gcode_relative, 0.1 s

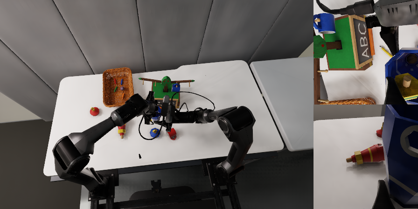R 279 0 149, 22 91 -34, 97 -23 0, 43. L 284 10 246, 34 -28 -90, -89 22 -41, 25. Camera -80 21 982, 47 -3 -88, -9 -100 -1

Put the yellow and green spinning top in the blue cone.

T1 G91 G1 X0.0 Y0.0 Z0.3 A0.0 B0.0 C0.0 S29.9
T2 G91 G1 X0.0 Y0.0 Z0.0 A0.0 B0.0 C0.0 S11.5
